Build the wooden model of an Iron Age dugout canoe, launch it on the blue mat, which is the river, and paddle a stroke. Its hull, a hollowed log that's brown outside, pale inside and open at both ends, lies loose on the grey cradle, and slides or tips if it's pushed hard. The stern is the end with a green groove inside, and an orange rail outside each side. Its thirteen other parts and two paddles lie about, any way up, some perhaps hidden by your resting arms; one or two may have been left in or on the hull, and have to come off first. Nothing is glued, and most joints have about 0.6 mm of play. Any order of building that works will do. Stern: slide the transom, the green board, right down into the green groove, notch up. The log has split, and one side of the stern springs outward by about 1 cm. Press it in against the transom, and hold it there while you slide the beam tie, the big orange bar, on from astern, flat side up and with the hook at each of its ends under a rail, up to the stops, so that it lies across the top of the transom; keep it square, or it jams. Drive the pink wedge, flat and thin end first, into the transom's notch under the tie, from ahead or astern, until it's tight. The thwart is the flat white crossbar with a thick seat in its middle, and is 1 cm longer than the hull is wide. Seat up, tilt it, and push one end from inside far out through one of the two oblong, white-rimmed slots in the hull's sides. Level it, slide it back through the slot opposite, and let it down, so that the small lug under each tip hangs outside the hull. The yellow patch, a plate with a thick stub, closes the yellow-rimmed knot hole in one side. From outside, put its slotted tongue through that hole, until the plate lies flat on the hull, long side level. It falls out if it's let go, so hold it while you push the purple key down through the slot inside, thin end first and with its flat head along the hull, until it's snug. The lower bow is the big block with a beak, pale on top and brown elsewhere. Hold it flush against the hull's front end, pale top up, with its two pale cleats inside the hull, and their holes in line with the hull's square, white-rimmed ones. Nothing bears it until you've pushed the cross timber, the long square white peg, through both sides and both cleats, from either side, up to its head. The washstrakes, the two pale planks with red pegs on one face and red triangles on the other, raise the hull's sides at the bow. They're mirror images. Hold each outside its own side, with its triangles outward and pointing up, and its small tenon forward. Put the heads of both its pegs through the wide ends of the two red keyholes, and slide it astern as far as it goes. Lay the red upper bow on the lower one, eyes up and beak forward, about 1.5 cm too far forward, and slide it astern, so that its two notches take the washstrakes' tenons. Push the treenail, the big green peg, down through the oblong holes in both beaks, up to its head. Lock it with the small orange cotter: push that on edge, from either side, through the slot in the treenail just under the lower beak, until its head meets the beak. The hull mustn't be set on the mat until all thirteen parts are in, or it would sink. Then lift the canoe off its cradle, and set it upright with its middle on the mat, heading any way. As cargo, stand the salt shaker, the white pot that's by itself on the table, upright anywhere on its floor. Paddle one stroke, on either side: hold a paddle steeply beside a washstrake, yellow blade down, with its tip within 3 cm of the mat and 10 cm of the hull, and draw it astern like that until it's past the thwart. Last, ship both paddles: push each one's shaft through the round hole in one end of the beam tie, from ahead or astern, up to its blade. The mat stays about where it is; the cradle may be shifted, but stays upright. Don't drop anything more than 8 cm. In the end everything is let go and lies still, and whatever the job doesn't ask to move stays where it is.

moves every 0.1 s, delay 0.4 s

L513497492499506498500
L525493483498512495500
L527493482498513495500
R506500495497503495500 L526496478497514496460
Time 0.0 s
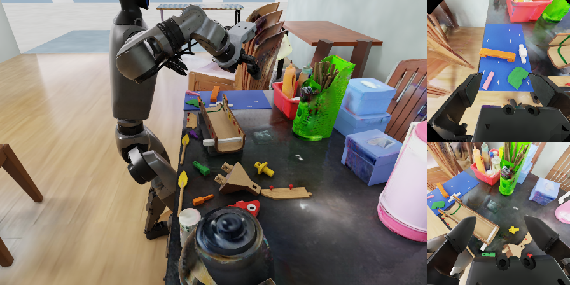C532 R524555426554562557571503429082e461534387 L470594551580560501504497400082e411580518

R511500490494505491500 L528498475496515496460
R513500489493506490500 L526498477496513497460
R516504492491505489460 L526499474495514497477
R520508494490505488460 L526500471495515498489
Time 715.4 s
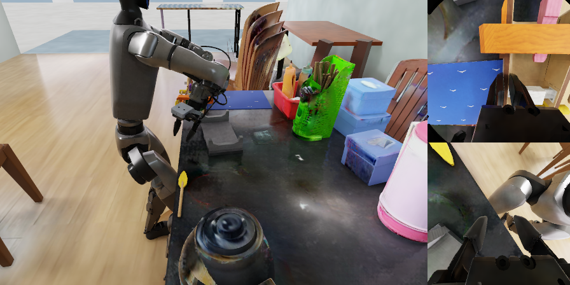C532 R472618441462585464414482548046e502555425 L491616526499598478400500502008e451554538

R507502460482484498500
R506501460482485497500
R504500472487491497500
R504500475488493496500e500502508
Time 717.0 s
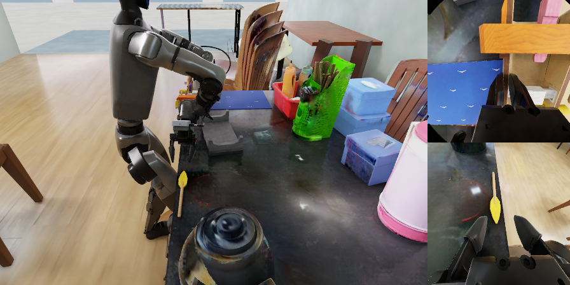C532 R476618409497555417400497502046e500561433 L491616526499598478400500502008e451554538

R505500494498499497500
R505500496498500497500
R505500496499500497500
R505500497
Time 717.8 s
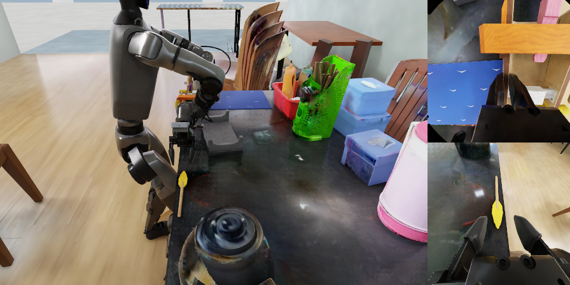C532 R477618407501552415400500498046e500562435 L491616526499598478400500502008e451554538

R505500496498499497500
R505500496
R505500496
R504499496
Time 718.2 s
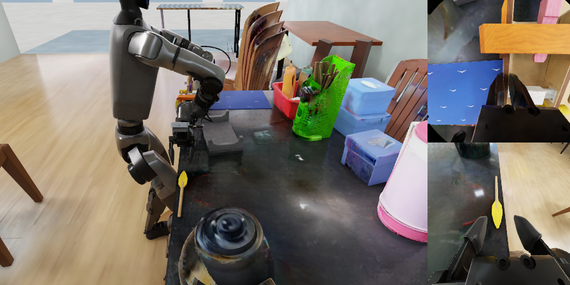C532 R477618407501552415400500498046e500562435 L491616526499598478400500502008e451554538

R503499496
R503499496
R503499496
R503499497
R503499497
R503499496
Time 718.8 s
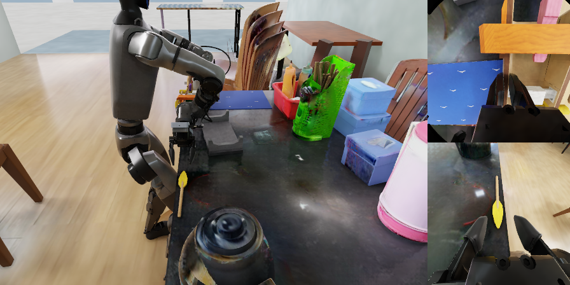C532 R477618407502552415400500497046e500562435 L491616526499598478400500502008e451554538

R504499496
R504499496
R504500496
R504499496
R504499496
R504503492499500499494
R505507487499500499494
R506510484
R508511485499499498500
R508510485
R508509486
R508507488498499498500
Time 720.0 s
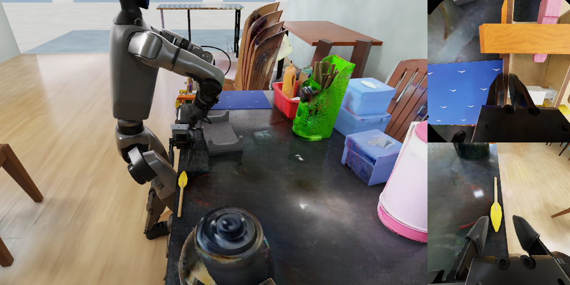C532 R477619404501551414400498498042e500563433 L491616526499598478400500502008e451554538

R507504491
R506504492
R505506493
R505507492
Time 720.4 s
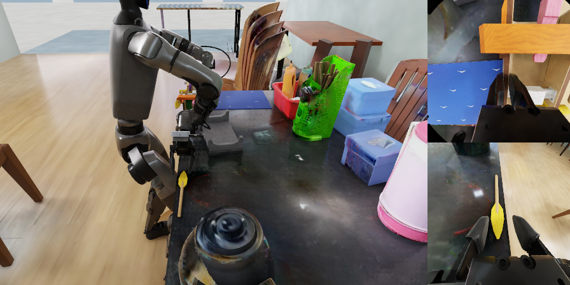C532 R477623401501552414400498498041e498565431 L491616526499598478400500502008e451554538

R506505494
R506504495
R505503496
R504502496
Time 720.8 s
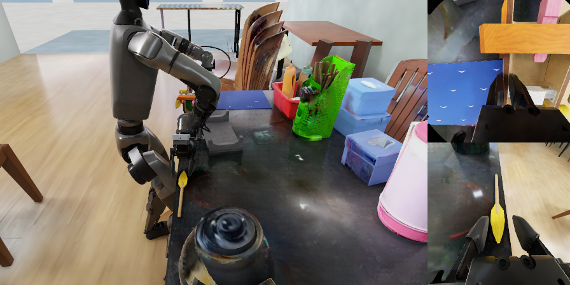C532 R477625399500551414400497498041e497567430 L491616526499598478400500502008e451554538

R504501496
R504500496
R504500496
R505500495499499498460
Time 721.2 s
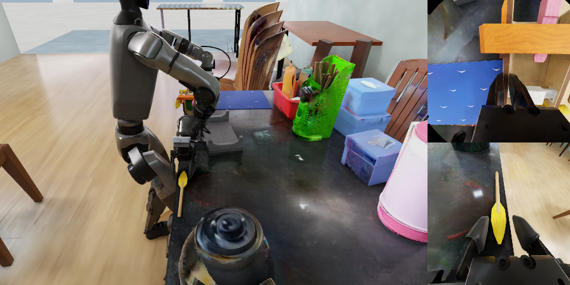C532 R478626399500551414400497498041e496568430 L491616526499598478400500502008e451554538

R505500495499499498460
R504500496499499498474
R505500495499500497476
R504500495499500497476
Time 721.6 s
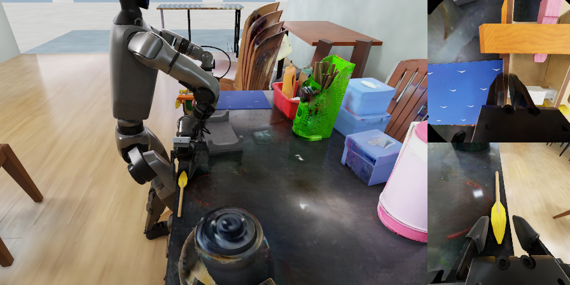C532 R478626399500551414400497498041e496568430 L491616526499598478400500502008e451554538

R504500495499500497476
R504500495
R504500495
R504500495
R504500495
R505500495
R505500496
R504500496
R504500496
R503499496
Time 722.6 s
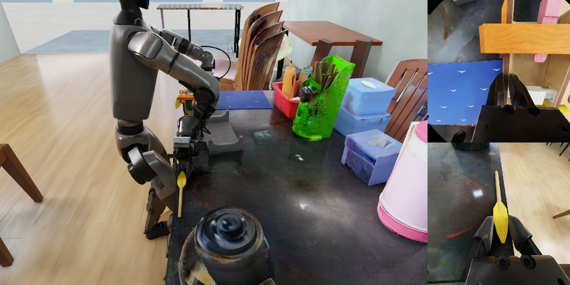C532 R478626399500551414400497498025e496568430 L491616526499598478400500502008e451554538

R504499496
R503499496
R503500497
R503500497
R504500497
R504500497
R504500497
R504500497
R504500496
R504500496
R503499496
R503499497
R503499497
R504500497
R504500497
R504500497
R504494497
R503488497
R504475498
R503465497
R497469500500508499490
R488479503501515497490
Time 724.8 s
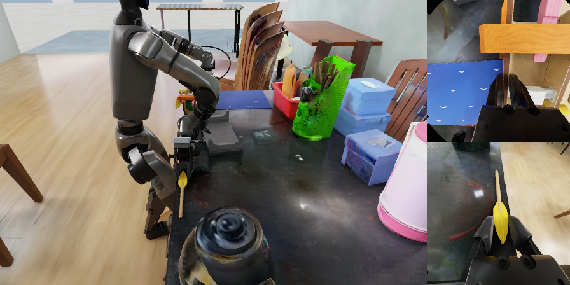C532 R479626399502552414400499498025e497566429 L491616526499598478400500502008e451554538

R485486507502520495490
R487488510503521493490
R490489513504521492490
R492490516504521491490
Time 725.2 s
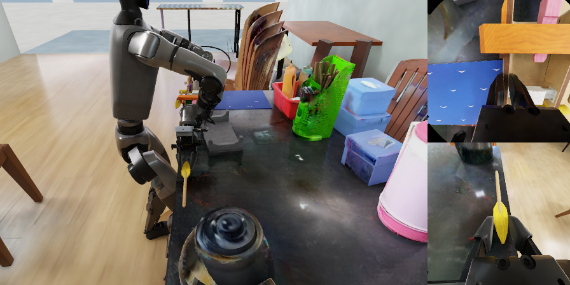C532 R480617400500552415400502502025e501558427 L491616526499598478400500502008e451554538

R495490518504521491490
R496490519504521491490
R498490520505521490490
R500490521505521490490
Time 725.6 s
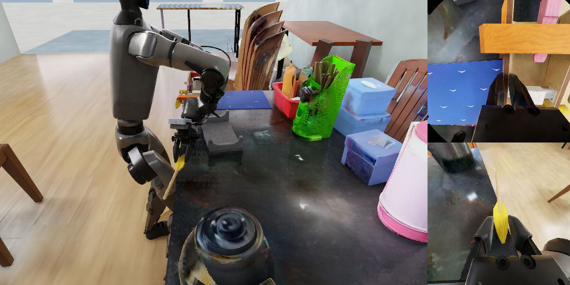C532 R477612402484556419404510525025e502552423 L491616526499598478400500502008e451554538

R503491523505520489490
R505491524504520489490
R508491525504520489490
R510491525504520488490
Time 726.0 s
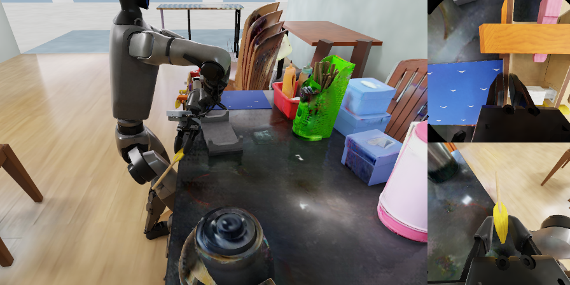C532 R476609409473563427415519548025e502545420 L491616526499598478400500502008e451554538

R513491525504520488490
R515490526504520488490
R518490527504520488490
R520490528504521488490
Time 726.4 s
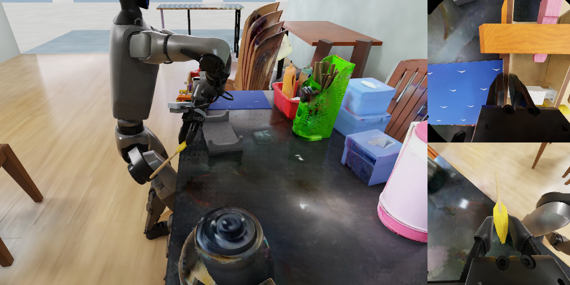C532 R478606416466571438431526567025e502539417 L491616526499598478400500502008e451554538

R522490528504521488490
R524490529504522489490e500486506
R525490530504522490490e501487509
R524491529503523491490
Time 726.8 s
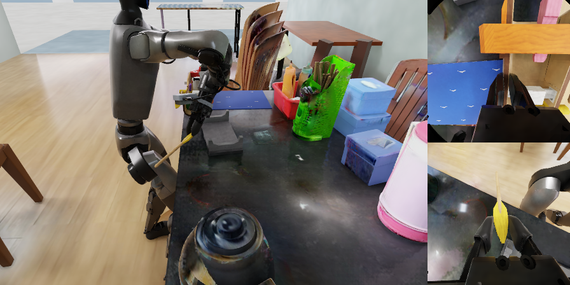C532 R483603424464578449452531582025e501534416 L491616526499598478400500502008e451554538

R522493529504523493490
R522493532505523494490
R519494534507523496490
R517494535507524498490
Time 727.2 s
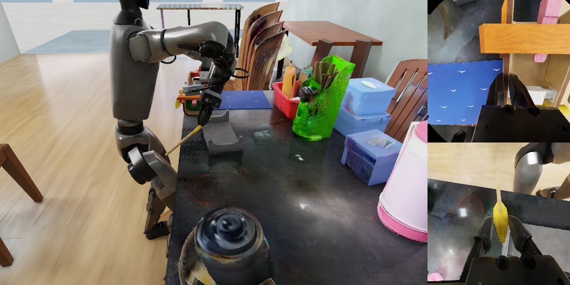C532 R491599433463584461476533592025e501530418 L491616526499598478400500502008e451554538

R513496534508523500490
R509497533509523502490
R506498531509522504490
R504499530509522505490
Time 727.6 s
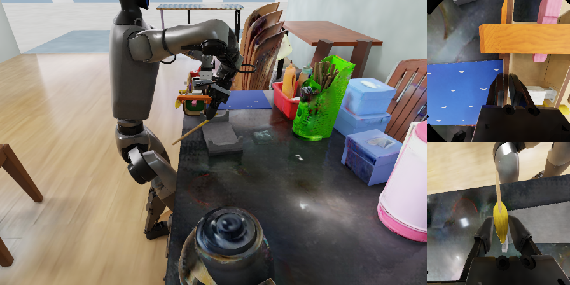C532 R495598441459587472499531595025e501529420 L491616526499598478400500502008e451554538

R502499529509522506490
R501499527509522507490
R500498526509521508490
R501498525509521508490
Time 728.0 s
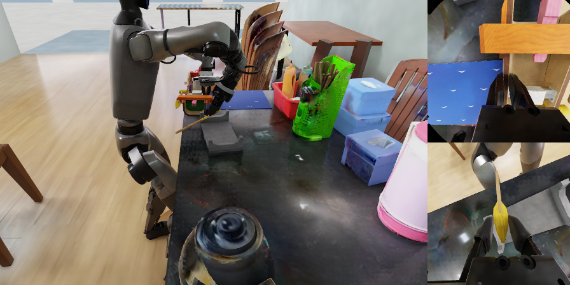C532 R497599451450586491526525593025e502531422 L491616526499598478400500502008e451554538

R501497524509520508490
R501497522508520509490
R502497520508521509490
R503496519508522509490
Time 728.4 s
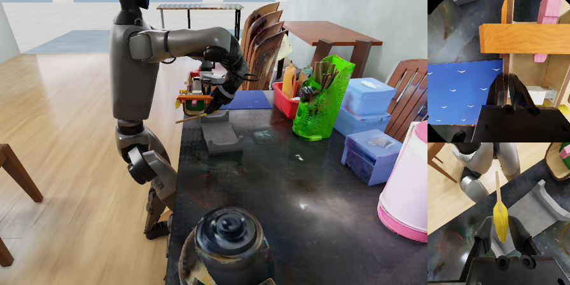C532 R495600458442580511546522586025e503534421 L491616526499598478400500502008e451554538

R503496517507522509490
R504495516506521509490
R504495514506521509490
R505495513506521509490
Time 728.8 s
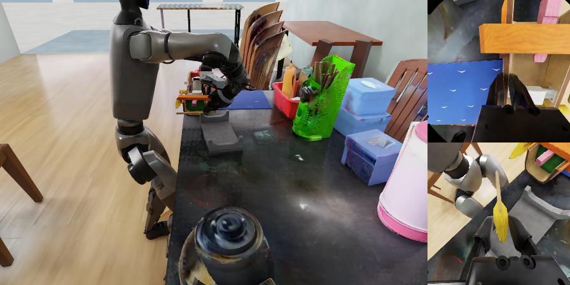C532 R493602463437572529562524575025e503537420 L491616526499598478400500502008e451554538

R505495511505521510490
R506495510504521510490
R507496508504521509490
R508496506503521509490
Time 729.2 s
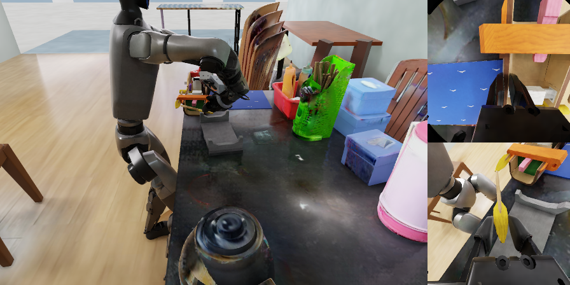C532 R493602466438562548575530558025e502540417 L491616526499598478400500502008e451554538

R508496504503521509490
R509496503502521510490
R508497501502521510490
R509497500501520510490
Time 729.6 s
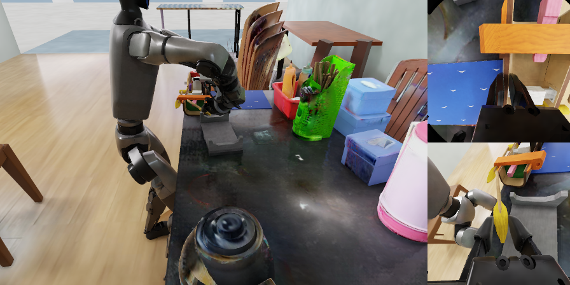C532 R492603467444554563583540540025e500542414 L491616526499598478400500502008e451554538

R509498498500521510490
R508499496500521510490e490502487
R507500494499521511490e489502486
R509498494499520510490
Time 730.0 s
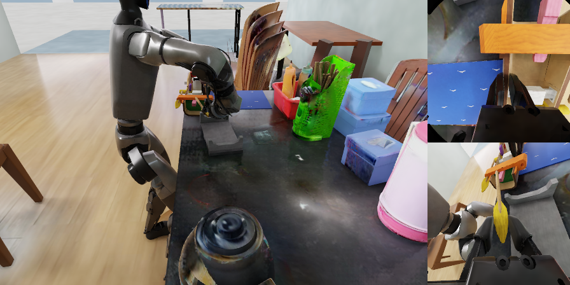C532 R493603467452547574584549522025e499543411 L491616526499598478400500502008e451554538

R510500505501513505490
R508506510501506501490
R507508514
R508504509501502498490
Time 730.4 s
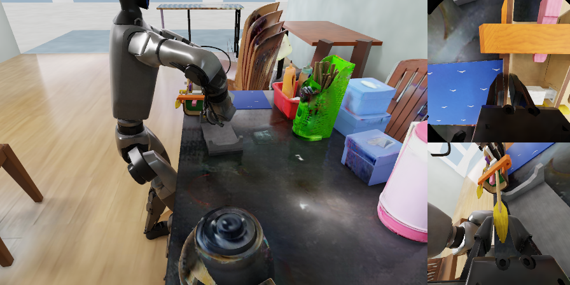C532 R494605464467544584578563498025e495544407 L491616526499598478400500502008e451554538

R508503508
R507502507
R507503509
R507503508
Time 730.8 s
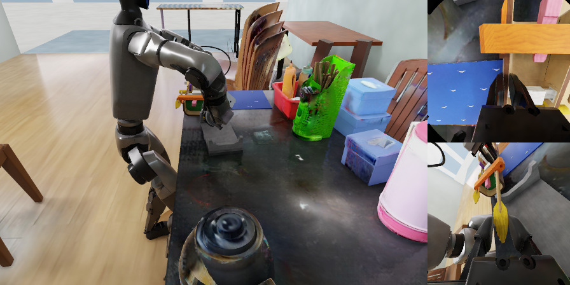C532 R494607466471543585575566492025e496547407 L491616526499598478400500502008e451554538

R507503508
R507503508
R507501507e498507499
R507498505e497505498
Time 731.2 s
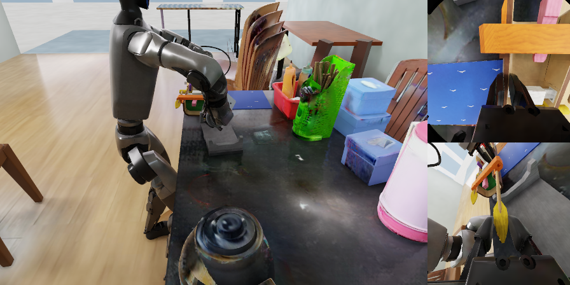C532 R494609468471543586574566492025e496549409 L491616526499598478400500502008e451554538

R507496503502500497490
R508495502501500496490
R507496501
R506497501
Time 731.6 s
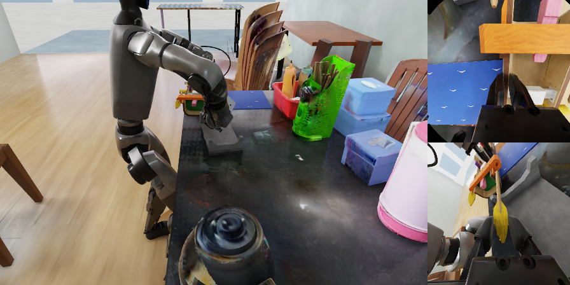C532 R494612470472542586574567491025e497551410 L491616526499598478400500502008e451554538

R505496502
R505496502
R505496502
R506496502
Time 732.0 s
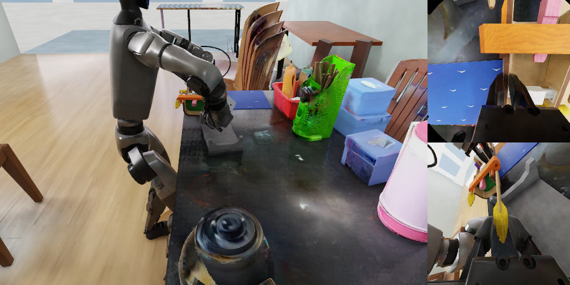C532 R495611470472543586574566491025e496551409 L491616526499598478400500502008e451554538

R506496502
R505497502
R504497501
R504498501
